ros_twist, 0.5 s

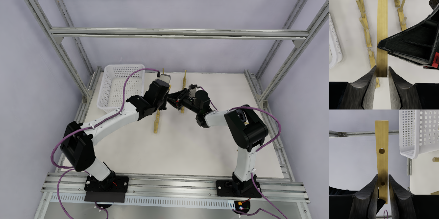R 393 40 198, 58 82 -3, -4 -1 -100, 14. L 353 58 215, 79 -21 -58, -27 -96 -1, 17. Camera -181 15 928, 56 3 -83, 4 -100 -1

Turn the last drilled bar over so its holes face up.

right_twist: {linear: {x: 0.000, y: 0.000, z: 0.000}, angular: {x: 0.00, y: 0.00, z: 0.00}}
right_gripper: {position: 0.000}
left_twist: {linear: {x: 0.001, y: 0.001, z: 0.003}, angular: {x: 0.01, y: 0.00, z: 0.00}}
left_gripper: {position: 0.036}
